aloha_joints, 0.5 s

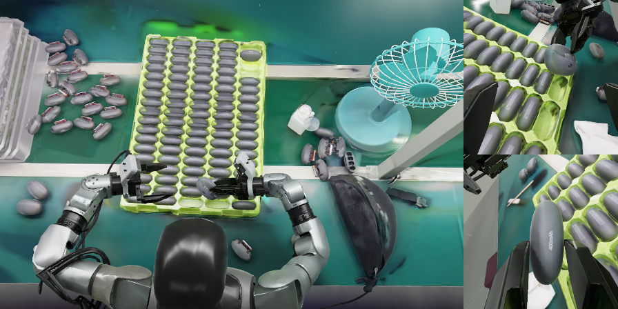R joints -47 -35 23 11 57 51 55, 266 0 107, 0 97 -25, 67 -19 -72, 26. L joints -38 84 -44 1 -79 3 -59, 266 126 146, 22 -94 -26, -91 -30 30, 81. Camera 13 -45 1083, 33 0 -94, 5 -100 1
[-0.668, 1.466, -0.761, 0.017, -1.371, 0.044, -1.035, 0.99, -0.826, -0.613, 0.405, 0.189, 0.996, 0.885, 0.968, 0.32]

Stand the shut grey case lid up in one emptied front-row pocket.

[-0.665, 1.473, -0.752, 0.013, -1.382, 0.047, -1.032, 1.00, -0.953, -0.780, 0.597, -0.154, 0.734, 0.870, 0.913, 0.00]
